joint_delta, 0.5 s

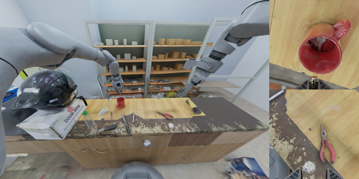R joints 94 -72 -126 -115 55 -77 57, 471 -300 334, 17 20 -97, 76 -64 0, 32. L joints -65 18 144 -62 -6 -32 -42, 700 173 178, 32 1 -95, -33 94 -10, 8. Base. Camera 48 27 636, 84 -1 -54, -1 -100 0

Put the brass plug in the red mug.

R500500500500500500500502 L525494503508512515518492 B500500500
